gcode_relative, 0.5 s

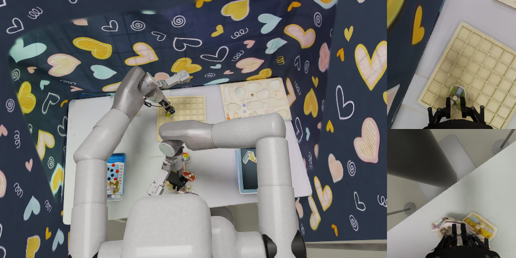R 240 26 58, -42 5 -91, 51 84 -19, 8. L 592 33 59, 14 -27 -95, -89 -45 0, 19. Camera 27 -40 1206, 36 -2 -93, -9 -100 -2

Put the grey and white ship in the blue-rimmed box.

T1 G91 G1 X-0.9 Y-42.2 Z6.0 A2.4 B-0.4 C6.0 S0.0
T2 G91 G1 X-45.7 Y6.4 Z9.0 A-0.3 B0.0 C-7.7 S18.3
